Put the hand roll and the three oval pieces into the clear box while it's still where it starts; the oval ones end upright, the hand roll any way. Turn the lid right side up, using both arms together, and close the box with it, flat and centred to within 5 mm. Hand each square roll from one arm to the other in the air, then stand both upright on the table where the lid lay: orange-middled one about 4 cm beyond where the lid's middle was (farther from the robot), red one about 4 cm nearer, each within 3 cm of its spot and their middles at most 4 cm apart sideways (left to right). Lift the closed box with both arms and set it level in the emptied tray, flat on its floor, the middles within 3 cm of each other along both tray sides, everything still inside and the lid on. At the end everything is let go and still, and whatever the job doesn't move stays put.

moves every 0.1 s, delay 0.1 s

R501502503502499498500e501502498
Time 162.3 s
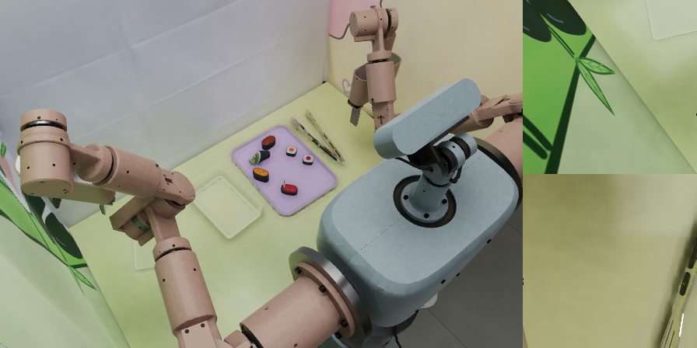C555 R573768489499600497421498439082e577733441 L408705372482596520598519496082e457685367

R504507510507497494500e502508491
R507511521514493489500e505515484
R506511530521489484500e509521476
R499505535527484482500e512525469
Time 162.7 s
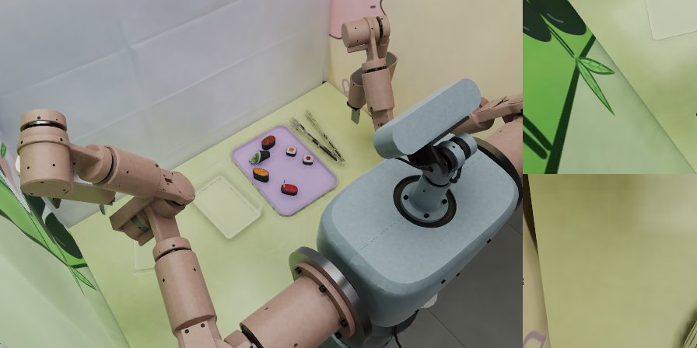C555 R575770498513598518428521434082e580738436 L408705372482596520598519496082e457685367

R487496535530479482500e515527464
R471485530532474483500e518526462
R455476519532471484500e520524461
R441470505530470487500e520521463
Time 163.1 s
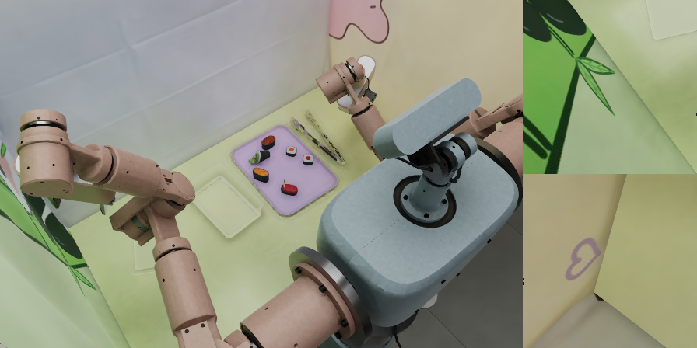C555 R564764511519573565463567436082e586747423 L408705372482596520598519496082e457685367

R433468490526471491500e519517466
R436469480522474494500e517513471
R448476477517479496500e514510477
R468486482510487498500e509506485
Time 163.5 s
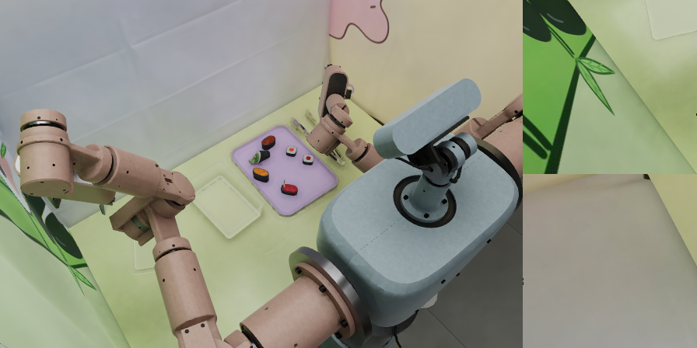C555 R539751506495546588492588453082e593753412 L408705372482596520598519496082e457685367

R487496491503495499500e503502493
R497500498
hold
hold
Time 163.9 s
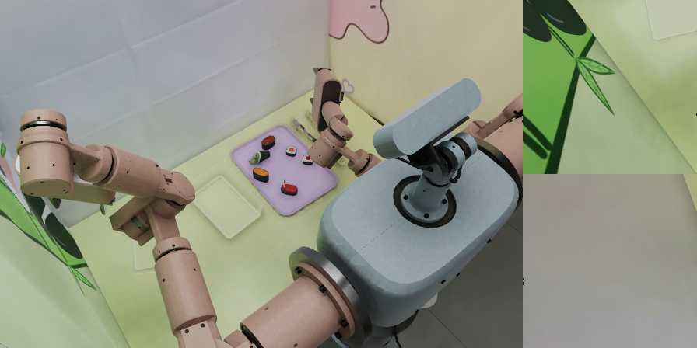C555 R535749504491544589495589456082e595754409 L408705372482596520598519496082e457685367

hold
Re500500499
R498499502502500501500e501501498
R496498506503498501500e503502498
R494498509504497501500e505503498
R493496511505496501500e506503498
R492495513506495501500e508504497
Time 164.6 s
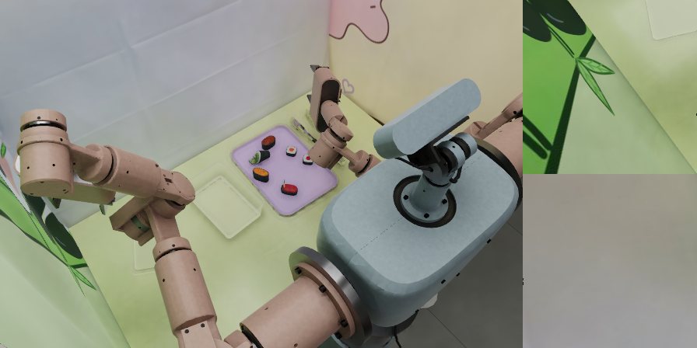C555 R533748507487538591495592461082e596755408 L408705372482596520598519496082e457685367

R491495514507494502500e510505496
R489494514508493502500e511505495
R488493513508492502500e512506495
R488492512509491501500e513506495
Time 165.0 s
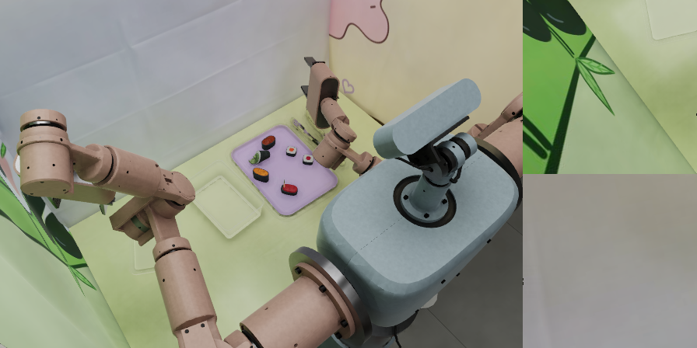C555 R528744513476527593495596471082e600757406 L408705372482596520598519496082e457685367

R488492510510490501500e515506494
R487493508511490501500e516506494
R487493505511489501500e516506494
R487493501511488501500e516506493
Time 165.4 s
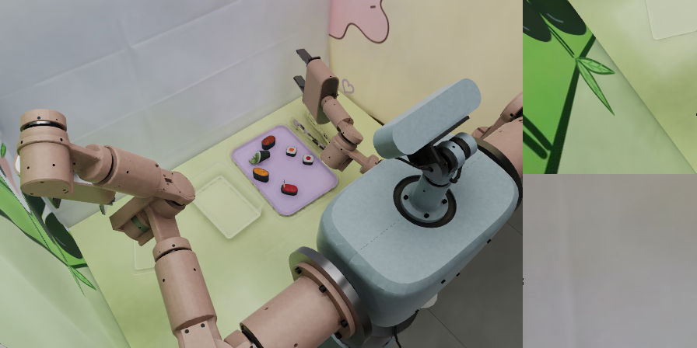C555 R521740516461512591497599486082e606759404 L408705372482596520598519496082e457685367

R488493497510487501500e516505493
R488495493511487499500e517505493
R489496489511487500500e517505493
R490498486510487499500e517504493
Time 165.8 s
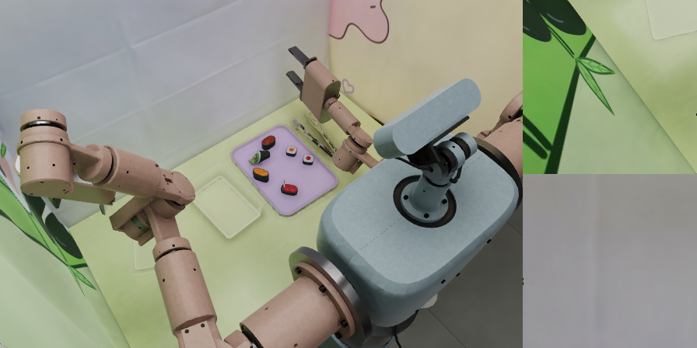C555 R516736513444497583497600502082e613762402 L408705372482596520598519496082e457685367

R491501482510486498500e517504493
R492501479509486499500e517504493
R494503476509486499500e517503494
R495504474508486499500e516503494
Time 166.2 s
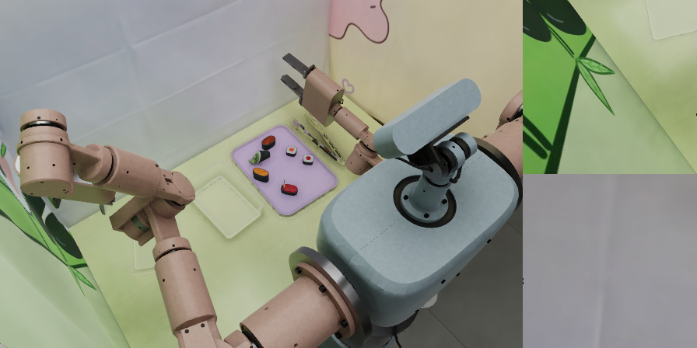C555 R512736504429487569497599516082e619763399 L408705372482596520598519496082e457685367

R497506473506487499500e516502495
R498508473507488497500e514502495
R499508473506488498500e513501495
R501508474505489498500e512501495
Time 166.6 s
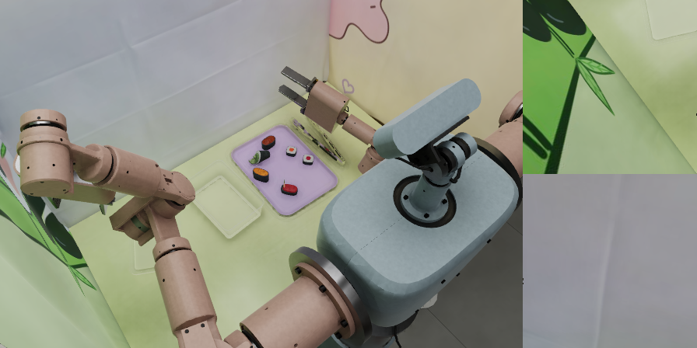C555 R510737493417482553495597525082e625764397 L408705372482596520598519496082e457685367

R502508477504491498500e510501496
R502508480504492498500e509500497
R502507483503493499500e507500498
R502505488502495499500e505500498
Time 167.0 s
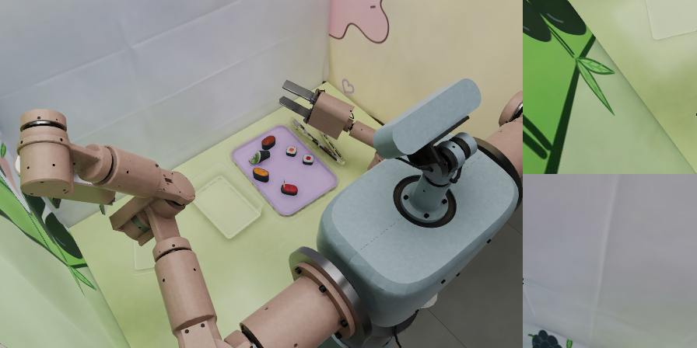C555 R511740484411481541494595530082e629764396 L408705372482596520598519496082e457685367

R501503493e503500499
R500501498e501500499
hold
hold
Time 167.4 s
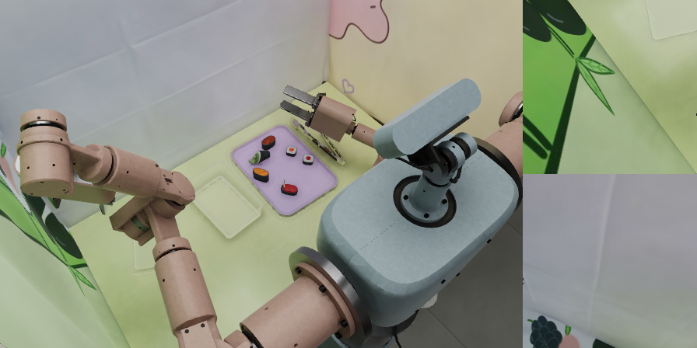C555 R511741483410482539494595530082e629764396 L408705372482596520598519496082e457685367

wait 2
R498499499501499500500e498500501
R493495496504497499500e495500504
R486490491509495498500e492500509
R479485487514493497500e488500515
R473483483517490496500e484499521
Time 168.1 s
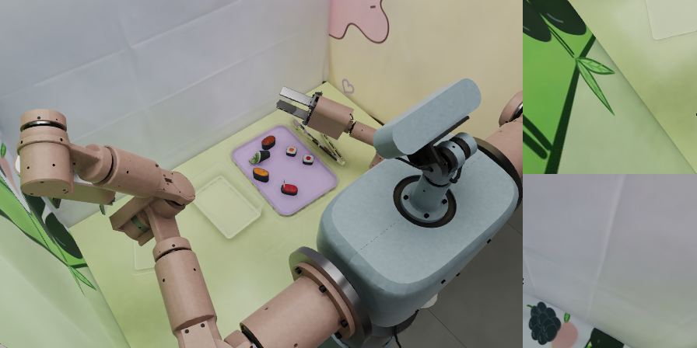C555 R506738479407480531494591541082e626764399 L408705372482596520598519496082e457685367

R469483478520488494500e480498525
R468485475523487493500e477496529
R467489473526485492500e474494532
R468494473527483490500e472491536
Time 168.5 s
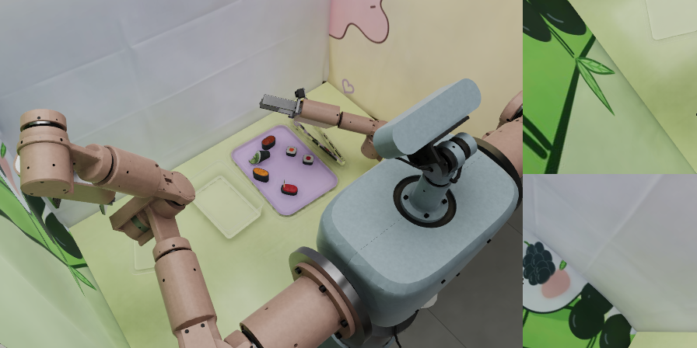C555 R493733468401484506492574567082e618762410 L408705372482596520598519496082e457685367

R472499475528483489500e470488538
R477506478528483487500e470485539
R482512482527482486500e469481539
R489515488527482485500e468477540
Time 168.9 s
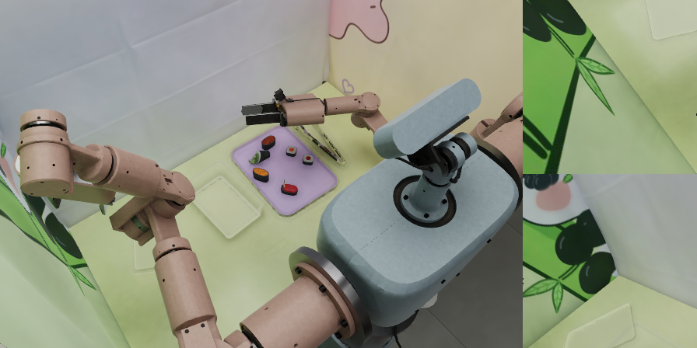C555 R484737457403506478483544588082e606756425 L408705372482596520598519496082e457685367

R497517495526482483500e469473539
R505517501524483482500e470470538
R513514508521484482500e472468536
R520511512519485481500e474466533
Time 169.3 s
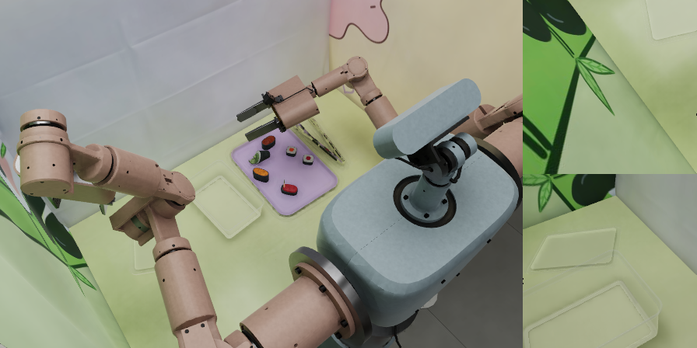C555 R486745456417541463468518593082e594745440 L408705372482596520598519496082e457685367

R526506515517486481500e475464531
R530500517514488482500e478464528
R532495518512490482500e481464525
R533490517510491483500e483465522
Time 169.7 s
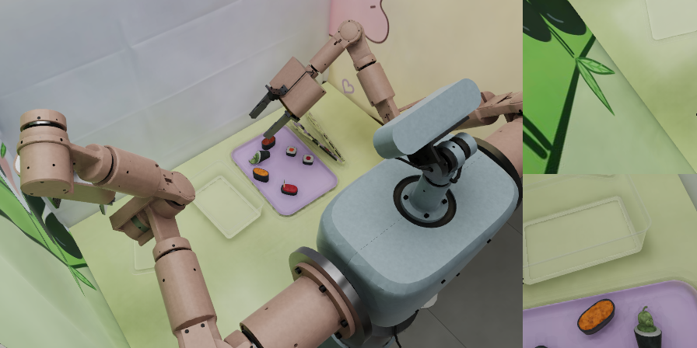C555 R498748463439569461455510589082e585732451 L408705372482596520598519496082e457685367

R533487515507492485500e485467518
R531485512505494487500e488470515
R528484509504495489500e490474512
R523485507503496491500e492478509
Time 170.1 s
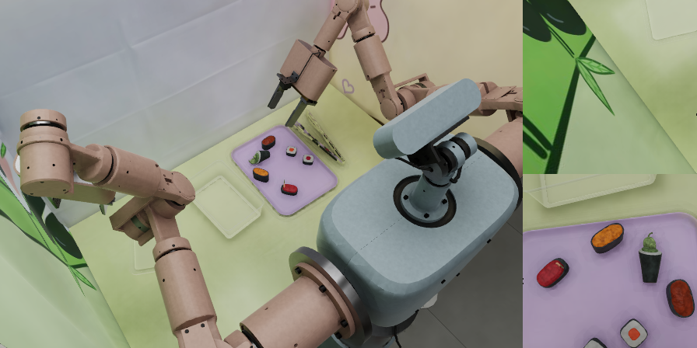C555 R511743468458583463448512585082e580720457 L408705372482596520598519496082e457685367

R516488504501498493500e494484507
R509492502501499496500e497490504
R503497501e499497501
hold
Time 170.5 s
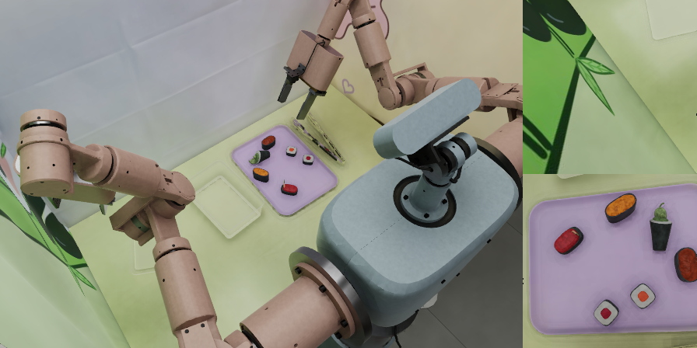C555 R516739469464586463447514584082e578715460 L408705372482596520598519496082e457685367

hold
hold
hold
R500499500500500500464
R500498500500500500464
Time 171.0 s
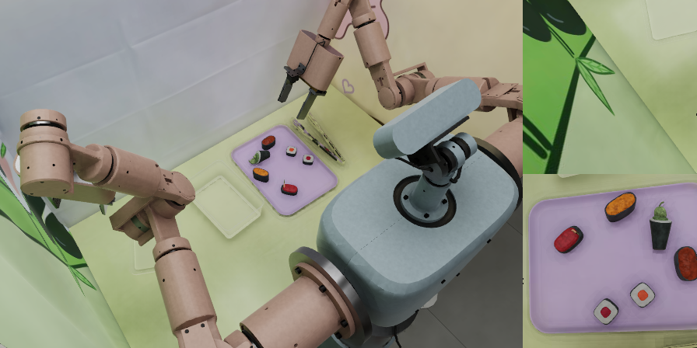C555 R516739469464586463447514584062e578715460 L408705372482596520598519496082e457685367

R500498500500500500484
hold
hold
hold
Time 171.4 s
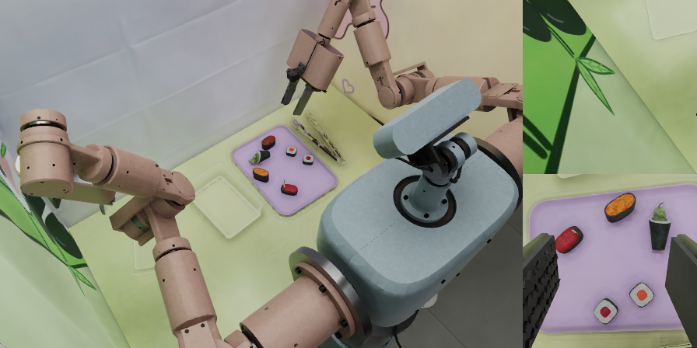C555 R516739469464586463447514584047e578715460 L408705372482596520598519496082e457685367

hold
R497504501e501500500
R489513504502498501500e502500501
R480527509504495501500e503500502
R474541512505494500500e503500502
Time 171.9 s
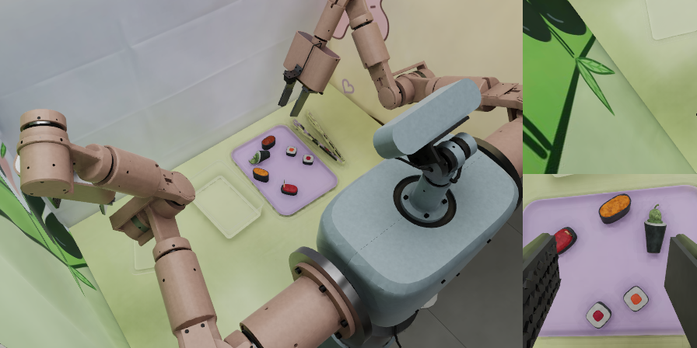C555 R511744471465586464444511582047e579715460 L408705372482596520598519496082e457685367

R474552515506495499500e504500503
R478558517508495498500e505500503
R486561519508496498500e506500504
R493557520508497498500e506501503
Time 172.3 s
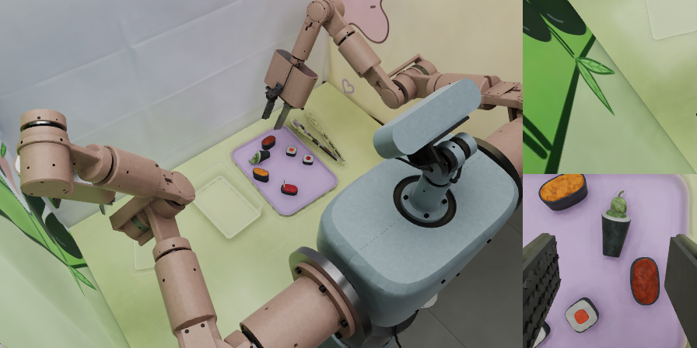C555 R502767477468590471438503578047e580715461 L408705372482596520598519496082e457685367

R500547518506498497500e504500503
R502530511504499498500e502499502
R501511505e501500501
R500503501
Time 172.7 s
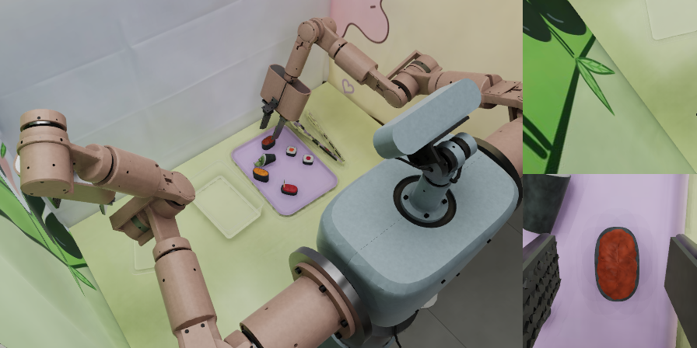C555 R502780482471593476436500577047e582715462 L408705372482596520598519496082e457685367

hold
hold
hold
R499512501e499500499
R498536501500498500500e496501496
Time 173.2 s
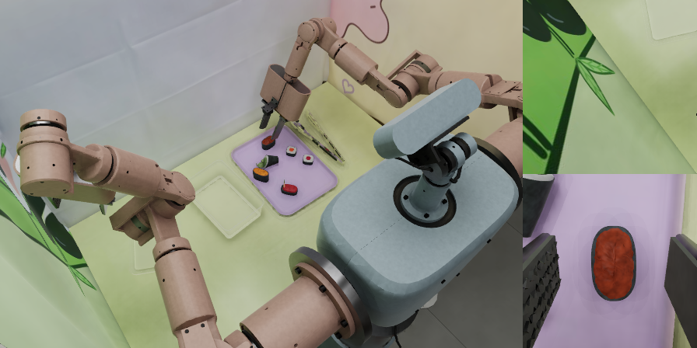C555 R501781483470593477436499577047e582715461 L408705372482596520598519496082e457685367

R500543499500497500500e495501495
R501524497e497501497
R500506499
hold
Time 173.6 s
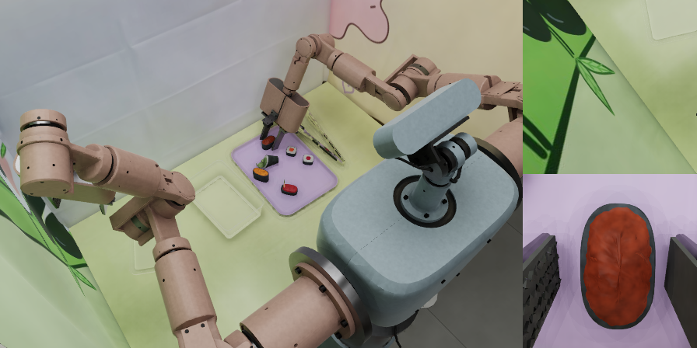C555 R502793483472593476434500575047e581716460 L408705372482596520598519496082e457685367

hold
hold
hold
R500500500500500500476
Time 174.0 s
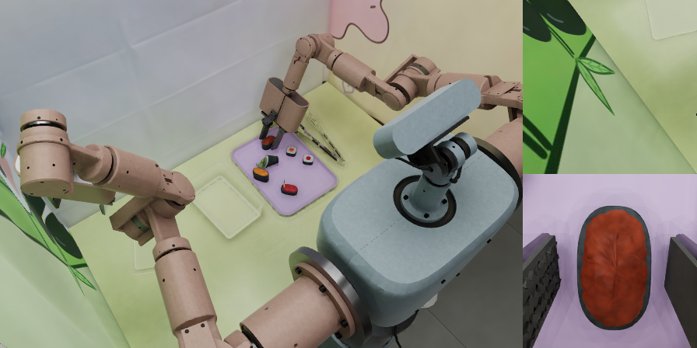C555 R501793483472593476434500575047e581716460 L408705372482596520598519496082e457685367

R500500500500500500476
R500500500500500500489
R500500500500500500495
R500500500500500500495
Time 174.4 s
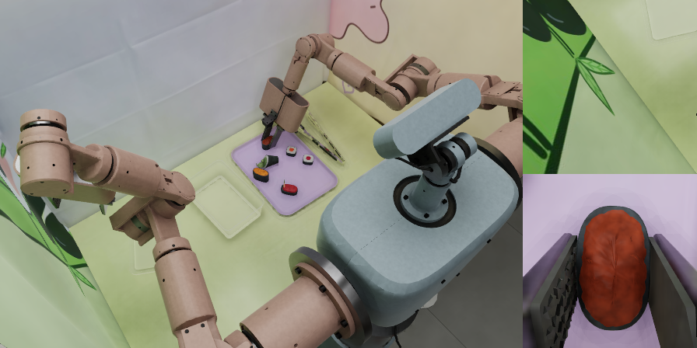C555 R501793483472593476434500575028e581716461 L408705372482596520598519496082e457685367

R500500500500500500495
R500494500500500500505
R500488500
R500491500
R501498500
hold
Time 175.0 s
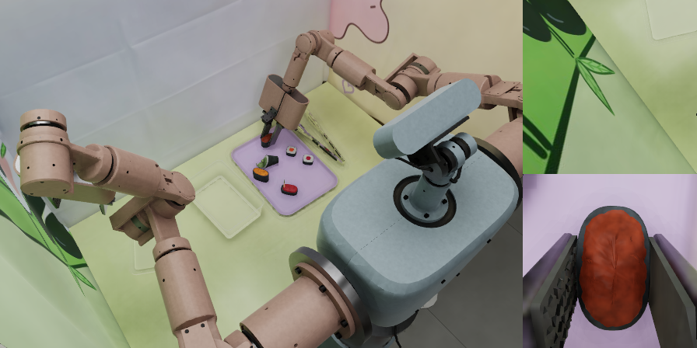C555 R501790483471593476434499575028e581715461 L408705372482596520598519496082e457685367

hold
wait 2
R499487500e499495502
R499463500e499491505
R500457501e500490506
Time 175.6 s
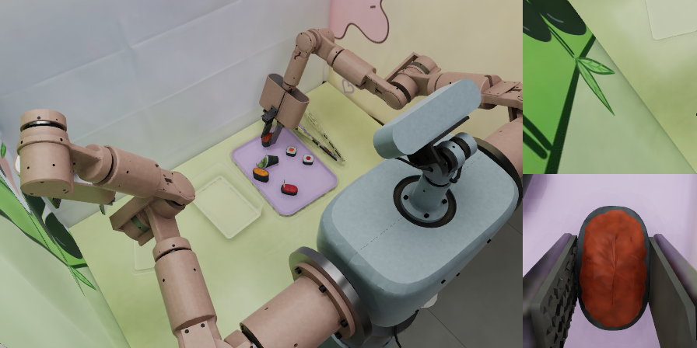C555 R501784482472593475434500575028e581715461 L408705372482596520598519496082e457685367

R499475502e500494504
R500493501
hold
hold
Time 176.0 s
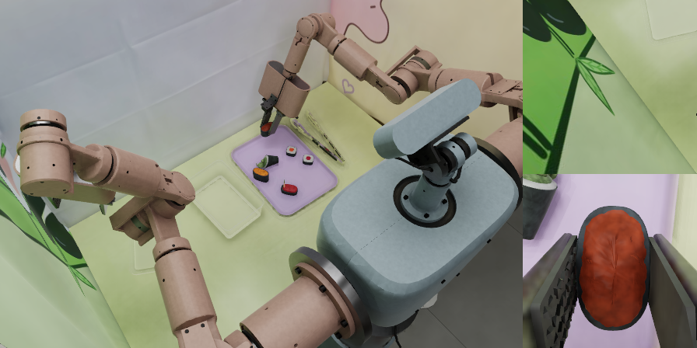C555 R501777483471593476434499575028e581712462 L408705372482596520598519496082e457685367

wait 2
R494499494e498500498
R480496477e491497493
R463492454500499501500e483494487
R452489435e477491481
